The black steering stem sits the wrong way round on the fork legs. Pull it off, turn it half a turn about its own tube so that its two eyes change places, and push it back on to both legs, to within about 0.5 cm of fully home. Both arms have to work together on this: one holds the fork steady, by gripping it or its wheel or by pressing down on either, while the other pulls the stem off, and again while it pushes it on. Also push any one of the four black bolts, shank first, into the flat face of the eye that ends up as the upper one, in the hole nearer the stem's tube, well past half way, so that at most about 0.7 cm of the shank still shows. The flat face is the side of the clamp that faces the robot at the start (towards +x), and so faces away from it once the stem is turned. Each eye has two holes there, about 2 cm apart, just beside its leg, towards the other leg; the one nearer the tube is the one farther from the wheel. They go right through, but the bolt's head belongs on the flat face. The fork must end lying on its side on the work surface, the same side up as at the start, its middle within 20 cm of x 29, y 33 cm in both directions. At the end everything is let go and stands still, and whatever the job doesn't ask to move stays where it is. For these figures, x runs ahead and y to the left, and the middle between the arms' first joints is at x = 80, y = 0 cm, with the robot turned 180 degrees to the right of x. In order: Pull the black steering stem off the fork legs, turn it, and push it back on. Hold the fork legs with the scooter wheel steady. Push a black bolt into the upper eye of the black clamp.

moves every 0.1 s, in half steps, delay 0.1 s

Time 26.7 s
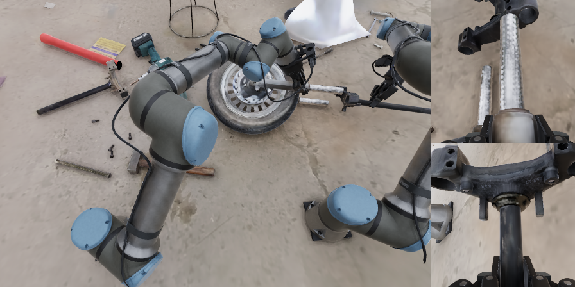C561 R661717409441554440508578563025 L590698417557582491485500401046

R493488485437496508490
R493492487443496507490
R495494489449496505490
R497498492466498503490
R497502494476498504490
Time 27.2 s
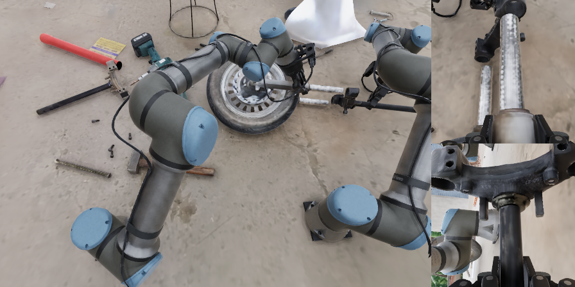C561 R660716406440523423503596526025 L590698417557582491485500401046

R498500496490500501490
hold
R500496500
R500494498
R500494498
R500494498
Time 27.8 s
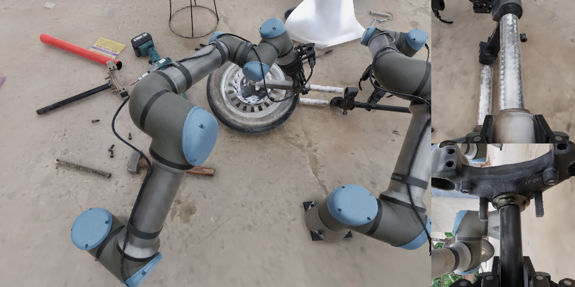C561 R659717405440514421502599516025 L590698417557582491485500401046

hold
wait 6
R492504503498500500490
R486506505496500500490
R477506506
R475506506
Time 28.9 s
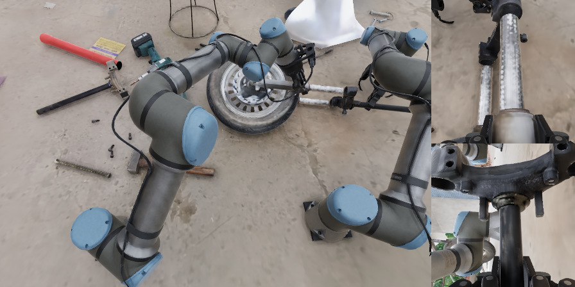C561 R658716406440513421502599515025 L590698417557582491485500401046

R473506506
R473502506
R469500505
R465500507
R467500507
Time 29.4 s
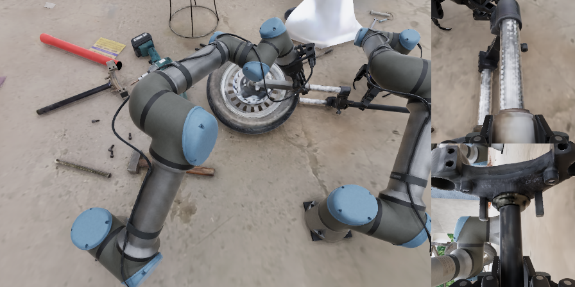C561 R652717407440513421502599514025 L590698417557582491485500401046

R469500505
R478500504
R482500504
R487500505
R492500503
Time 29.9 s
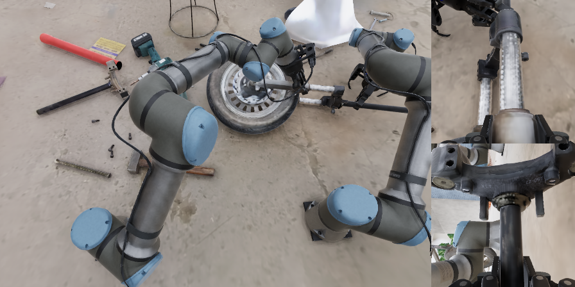C561 R647716407440513421502599514025 L590698417557582491485500401046

R496502502
R496502502
R496502504
R496500504
R496500504
R496500504
R496500504
R496500504
R496500504
R496500504
R496500504
R496500504498500500516 L504500498500500500524
R496500504498500500516 L504500498500500500524
R496500504500500502516 L504500498500500500524
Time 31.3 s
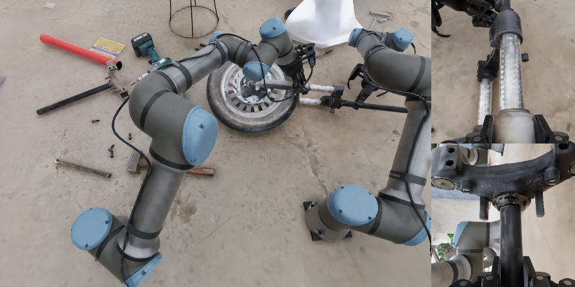C561 R647716407440512421502599514029 L590698417557582491485500401049

R498506502500500500509 L502500500500500500518
R500506502 L500500504500500500505
R500504500
hold
hold
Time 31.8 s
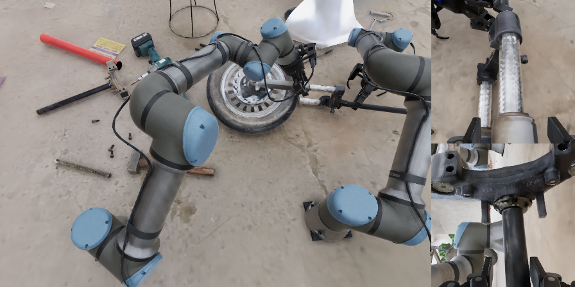C561 R646716408440512421502599514042 L591698417557582491485500401070

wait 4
R513498515 L488486501
R525496532 L478470502
R540488550512500499500 L455438506
R543482552522500498500 L445414507
R538472542547500494500 L418404500500492500500
R531466531563502490500 L403408489500484500500
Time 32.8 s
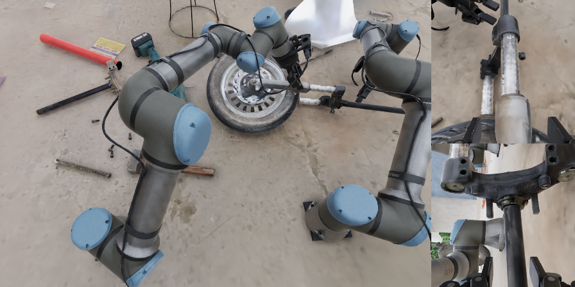C561 R652715415441517421502598520042 L584690418557582491485499401070

R518444520575502489500 L376416476498470500500
R512424523577502489500 L364418469500462502500
R496400520575500489500 L353424462498456502500
R490384521578500487500 L355422462500456502500
R447384509573490489500 L353424464498458502500
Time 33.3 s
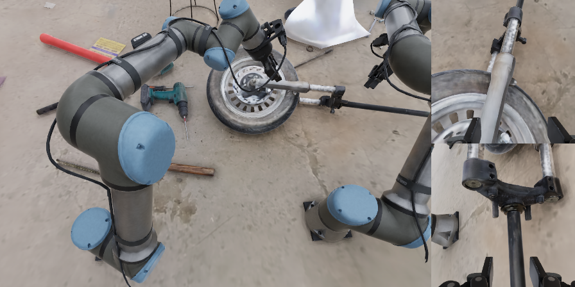C561 R656703421443560443509573567042 L557672413556582503507498400070

R412396500569478490500 L355426464500458502500
R363428483551464491500 L351428464498458502500
R346450474539458490500 L351432464500458502500
R328472466527454488500 L349434464498460502500
R331474464527454488500 L349438466498460502500
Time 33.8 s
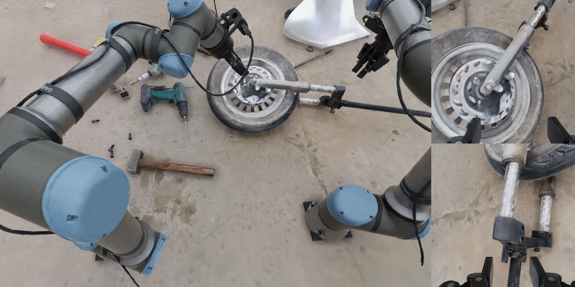C561 R630682419458586469494532595042 L520654404551584521543497410070

R330478466525454488500 L347442466498460502500
R331476464525454488500 L344446467500460502500
R328476466525454488500 L342450467500460504500
R328476466525454488500 L342450469498460502500
R328476466525454488500 L342450469498462502500
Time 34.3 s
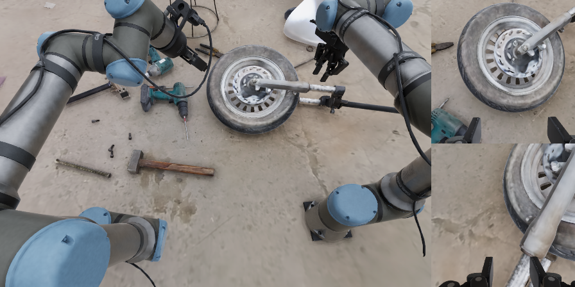C561 R591677412477594475462515591042 L485642397540585534568497427070

R329476464523454488500 L342450469498462502500
R328478466523454490500 L344450467500462502500
R328480466523454490500 L344450467498462502500
R328484468523454492500 L344448467500462502500
R328488468521456492500 L344448469498462502500
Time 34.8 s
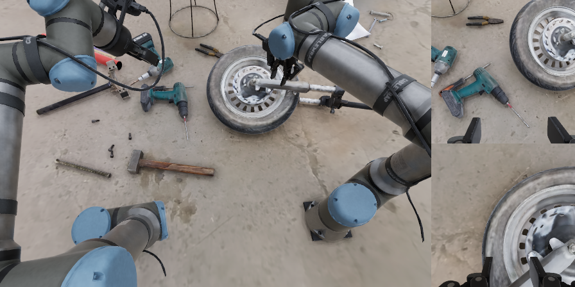C561 R552673404493599488432504573042 L449631390527586543587497451070

R326494470517456494500 L344448467500462504500
R324500470514456495500 L344448469498462502500
R324508472510456497500 L344450467500462502500
R324512474508456499500 L344448469500460502500
R326520474504458498500 L348450468500462504500
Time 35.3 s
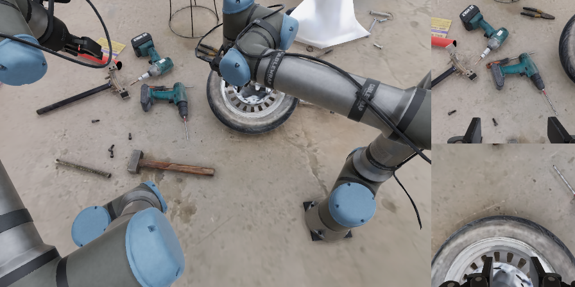C561 R513673397499600498411500545042 L414620384512587548598498479070

R326524474502458500500 L354452470498464504500
R326528474502458500500 L376462474498470502500
R326528474500458500500 L398468478498476502500
R324528474500458500500 L433478486500484500500
R326528476500458500500 L453484490500488500500
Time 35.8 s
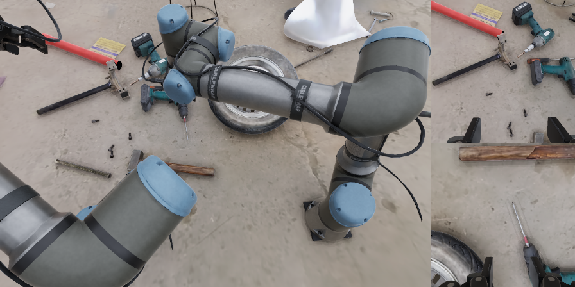C561 R473679391500600500401500513042 L385611378499588548600500504070

R326530474500458500500 L480492496
R326530474500458500500 L492496497
R330542474500462500500
R334550474500464500500
R355588478500474500500
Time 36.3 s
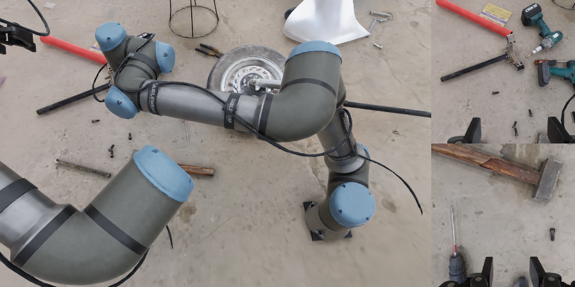C561 R434687385500600500402500481042 L381609377497588548600499508070

R375612484500480500500
R412624492500492500500
R432612494
R462582496
R472556497
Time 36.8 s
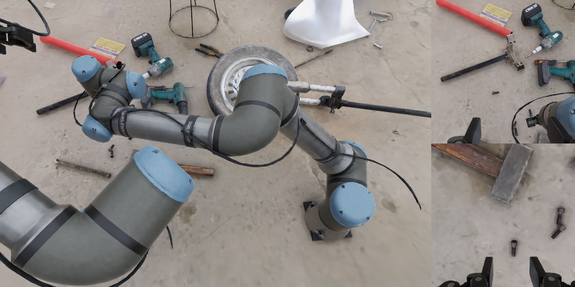C561 R411710382500600500404500471042 L381609377497588548600499508070

R488522501
R494508501
hold
hold
R498516504500502500489
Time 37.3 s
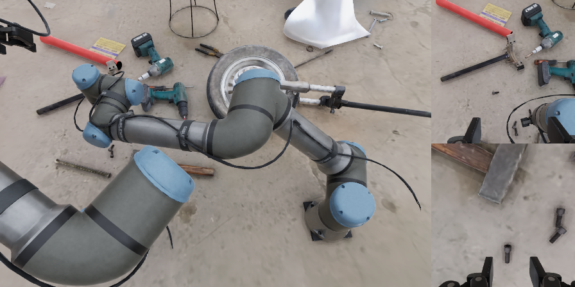C561 R409716382500600500404500471042 L381609377497588548600499508070

R497534508500504500489
R499566512500506500489
R501584516500508500500
R501584512
R501572506
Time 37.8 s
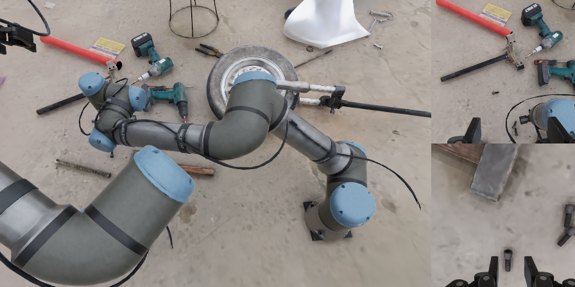C561 R408726384500600500403500474030 L381609377497588548600499508070

R504550502
R502536502
R502518502
R502510502
R502504502
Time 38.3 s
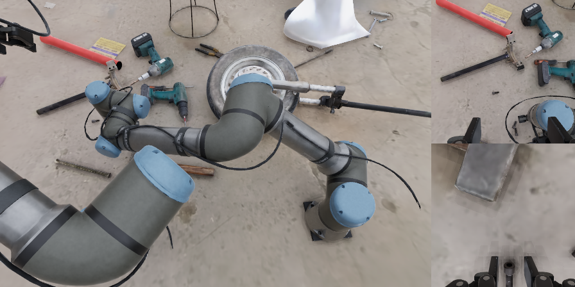C561 R408735384500600500403500475030 L381609377497588548600499508070

hold
hold
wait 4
R502506500500500500470
R502510500500500500470
R502510500500500500473
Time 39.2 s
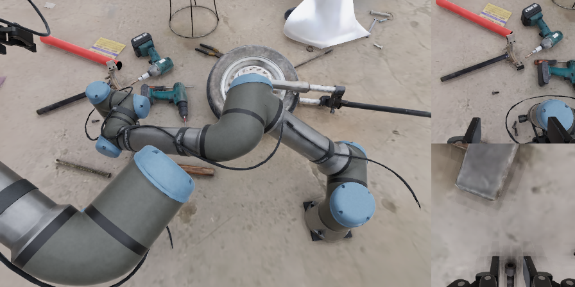C561 R408736384500600500403500475020 L381609377497588548600499508070

R502506500500500500488
R504506498500500498488
R504504498500500498488
R504504498
R502504498
R502482498
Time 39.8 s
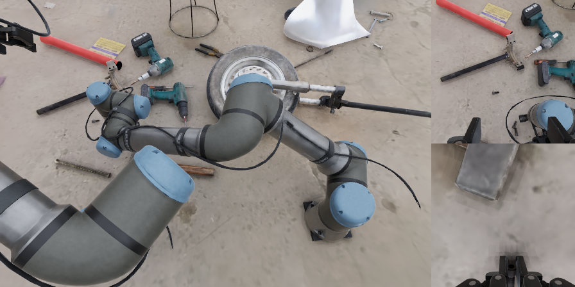C561 R409736384500600500403500475012 L381609377497588548600499508070

R502460498
R500404498
R498356500
R508324501500504502490
R520322502500510502490
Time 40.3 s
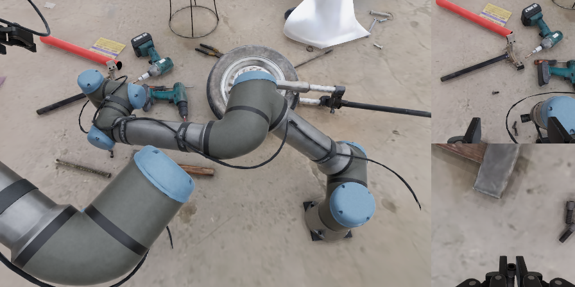C561 R409723384501600500403501475012 L381609377497588548600499508070

R568344508500530502490
R605366516500544502490
R649412520500562500490
R661436523500568502490
R675458522500574500490 L522504506500506500500
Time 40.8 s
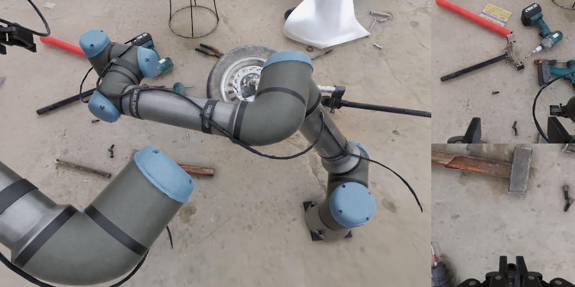C561 R429690387500600500400500505012 L381609377497588548600499508070

R674460524500574502490 L543510512502512498500
R673460522500574500490 L596522525504528496500
R673460524500574502490 L633530535507538493500
R673462524500574500490 L671538544509550491500
R674464524500574500490 L677540545509550491500
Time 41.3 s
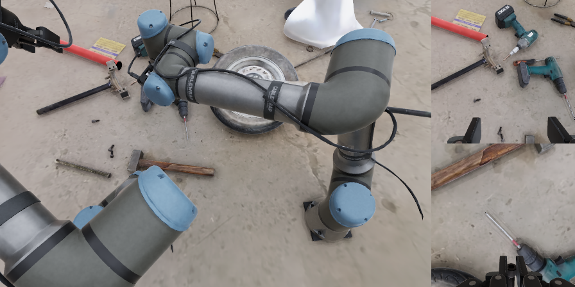C561 R469682393500600500420500560012 L399613382508586550599497490070

R675464522500574500490 L683542545509552491500
R675464522500574500490 L683540545509552491500
R671468524500576500490 L682542547509552491500
R666472526498576498490 L682542547509552491500
R660478525496578498490 L683544545507550491500
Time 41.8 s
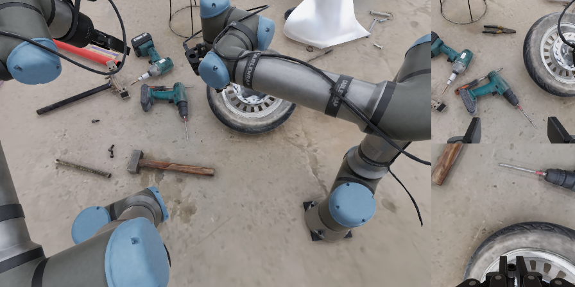C561 R508674399500600500467500594012 L440623392534581547587492451070

R654482526494576495490 L683542545507552491500
R646488526492576495490 L683542545507552491500
R642492527492576495490 L683542545509552491500
R636494527492578495490 L683540545509552491500
R634496527491578493490 L683542545509552491500
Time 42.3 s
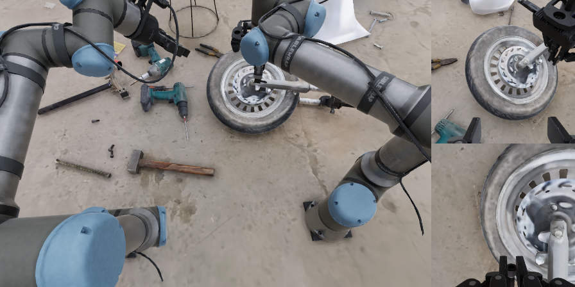C561 R542671405502600494526505596012 L481632402556576533559491420070

R630500526489576493490 L683540545509552491500
R624500528489576493490 L681542543509550491500
R622502529491576493490 L681540543509552491500
R622502529491576493490 L681542545509552491500
R622502529488576495490 L679548543509550491500
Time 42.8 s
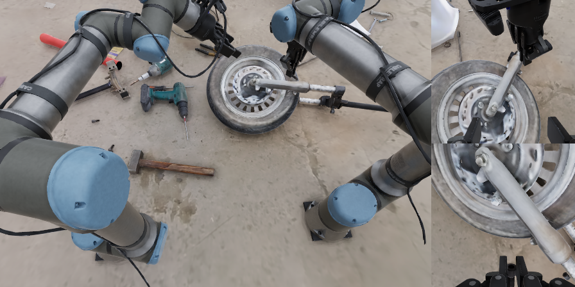C561 R571671411501599485577509563012 L522642412571569512522494403070

R622504529488576495490 L679556539507548491500
R622504529489576493490 L674574530505540492500
R622506529489576493490 L669586524505536492500
R632520528491568493490 L652610508504522496500
R642536527490560495490 L641624497502514496500
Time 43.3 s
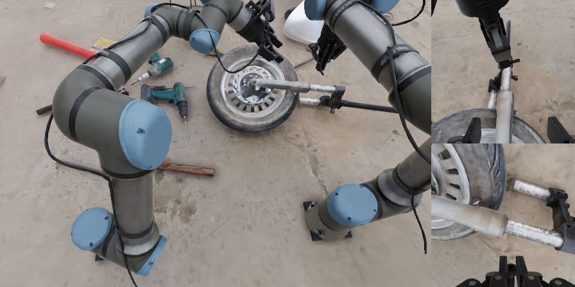C561 R599672418495597477599507508012 L562657419576565491489499401070

R631554520494536497490 L616626489
R611562516498518500490 L599614489
R572552507 L565582492
R550538503 L545556494
R520516500 L518524500
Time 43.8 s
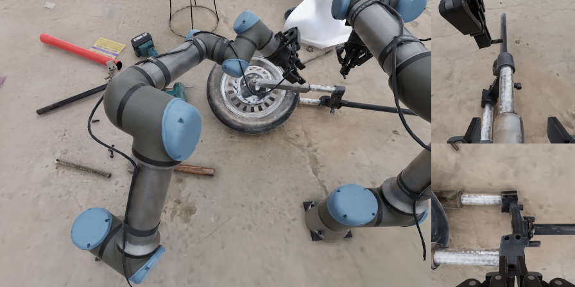C561 R623683422491597476599506486012 L584680417576564488485499401070

R510508499 L510512501
hold
hold
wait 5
R501496510506500499490
R504492520512500497490
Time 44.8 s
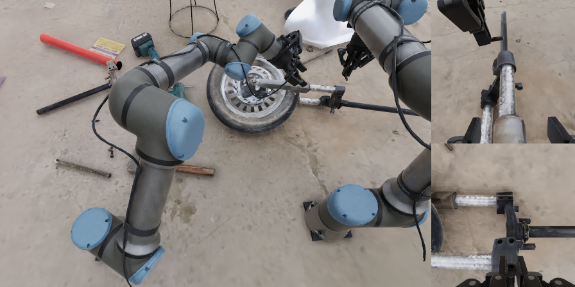C561 R625685422491597476599506486012 L586683417576564488485499401070

R507498535531502495490
R506508543545504494490
R503534532553504493490
R500552520553504493490
R499558506541502494490
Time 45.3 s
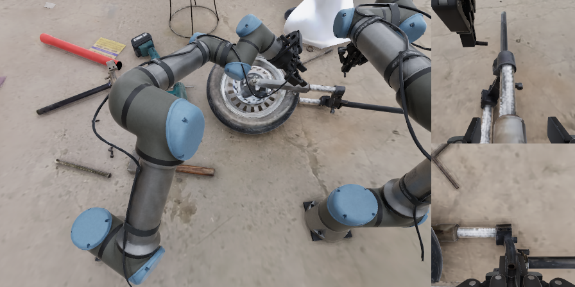C561 R627688429495600504599505486012 L586683417576564488485499401070

R498548502533502495490
R496534498514502497490
R495528491506502499490
R498512496
R498508498
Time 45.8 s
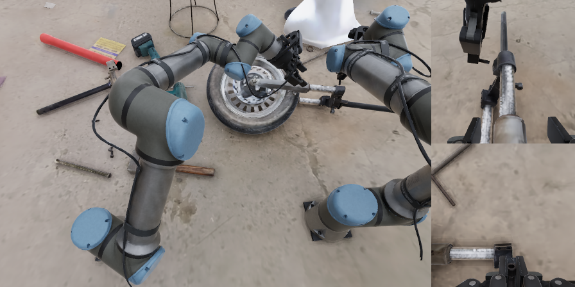C561 R627696429498597522599505485012 L586683417576564488485499401070

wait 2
R498502500
R498502498500498500490
R498502496
R499504492
R497504488
R496506484
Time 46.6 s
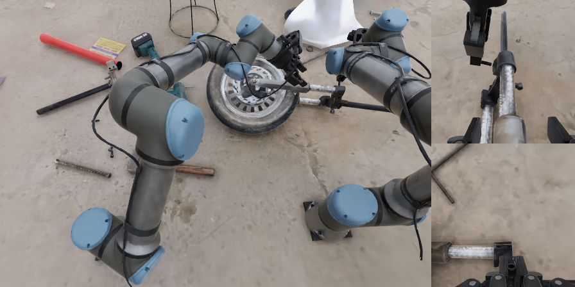C561 R626698428498598522599505486012 L586683417576564488485499401070

R496506480
R496508476
R496508476
R496508478
R497504488
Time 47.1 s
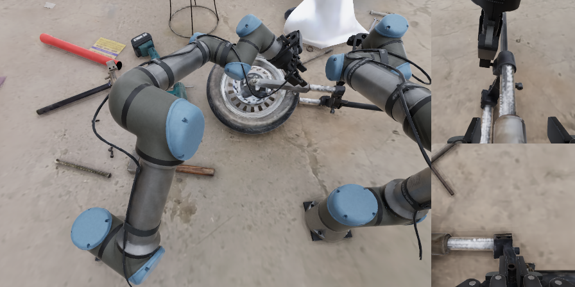C561 R626699424498598522599505486012 L586683417576564488485499401070

R499502494
hold
hold
R500500498500500500520
R500500500500500500520
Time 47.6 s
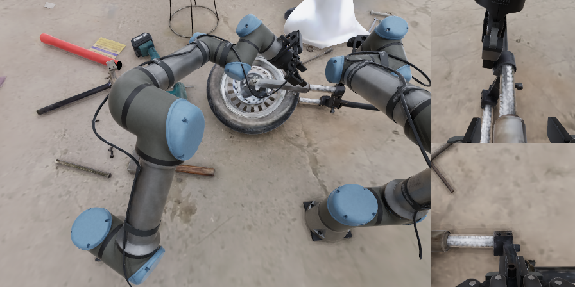C561 R625699423498597522599505486012 L586683417576564488485500401070

R500500500500500500520
R500500500500500500510
hold
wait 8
R502488504
R503474508
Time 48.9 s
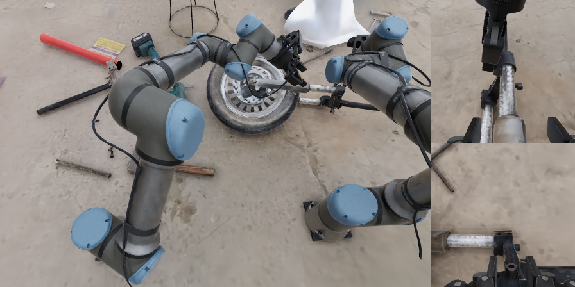C561 R625699422498598522599505486033 L586683417576564488485500401070

R505452514492500501500
R507440515482498504500
R505434511463498507500
R506436505451496507500
R504444502451498507500
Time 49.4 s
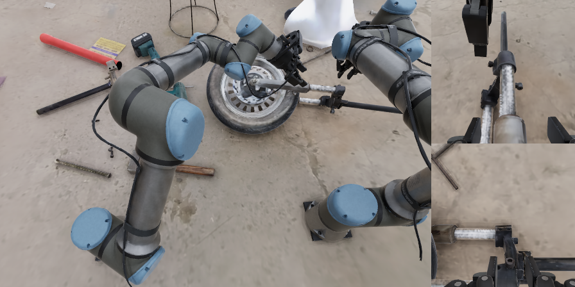C561 R626688424496600507599505486033 L586683417576564488485500401070

R506454501457498506500
R504472500471498505500
R502478500482498504500
R502492500492500501500
R502496502
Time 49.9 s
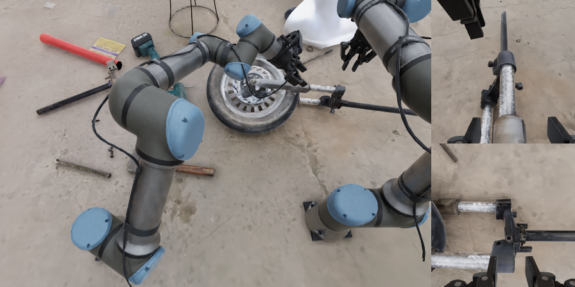C561 R627680424492598481599506486033 L586683417576564488485500401070

R502500502
hold
hold
hold
hold
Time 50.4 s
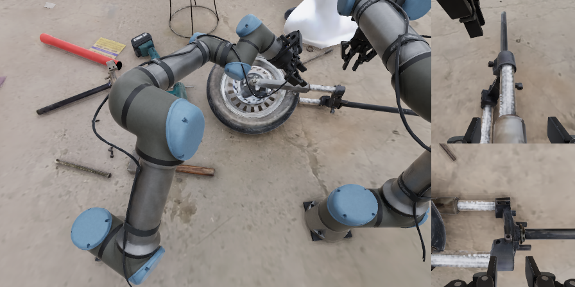C561 R627680424492598480599505486033 L586683417576564488485500401070

hold
hold
hold
hold
hold
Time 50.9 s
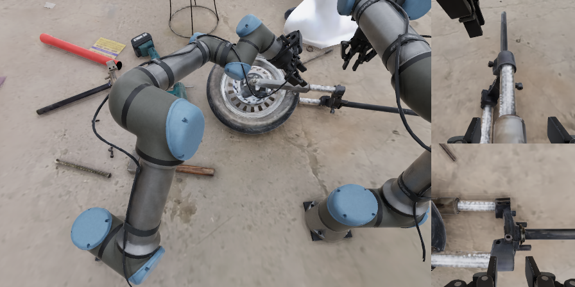C561 R627680425492598480599505486033 L586683417576564488485500401070

hold
hold
hold
hold
hold
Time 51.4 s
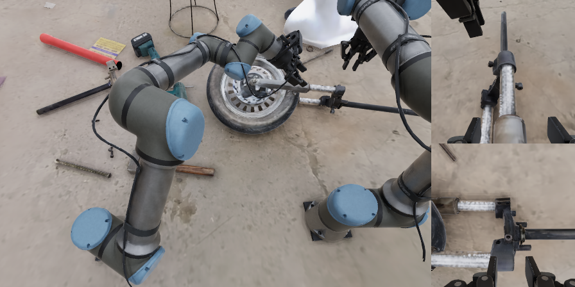C561 R627680425492598480599505486033 L586683417576564488485500401070

done
